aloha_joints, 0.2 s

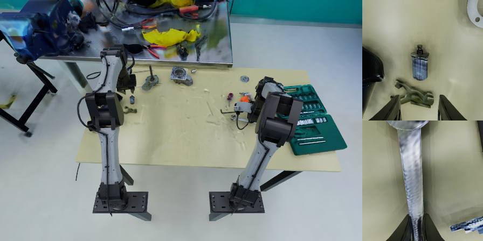R joints -19 122 87 -55 0 -94, 377 -356 19, 1 0 -100, 97 -26 1, 11. L joints 2 144 143 -83 -1 -6, 502 251 93, 8 2 -100, 14 -99 0, 35. Camera -119 -14 845, 51 0 -86, 0 -100 -1
[0.038, 2.519, 2.489, -1.454, -0.011, -0.102, 0.36, -0.330, 2.130, 1.526, -0.957, -0.003, -1.637, 0.11]

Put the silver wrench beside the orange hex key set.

[0.038, 2.519, 2.489, -1.454, -0.011, -0.102, 0.37, -0.334, 2.141, 1.530, -0.973, -0.005, -1.643, 0.00]
